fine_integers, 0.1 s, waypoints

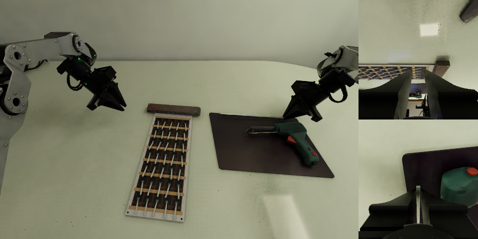R 476 -390 27, 4 40 -92, -100 10 0, 6. L 475 193 73, -7 -59 -80, 99 -11 0, 19. Camera 30 1 476, 69 -1 -72, 0 -100 1
47608,-39046,2710,-18877,20813,3988,602,47548,19290,7305,19659,17666,-6510,1932

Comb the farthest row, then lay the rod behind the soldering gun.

47518,-39219,1502,-18824,20770,3966,0,47554,19309,7394,19742,17718,-6341,1992
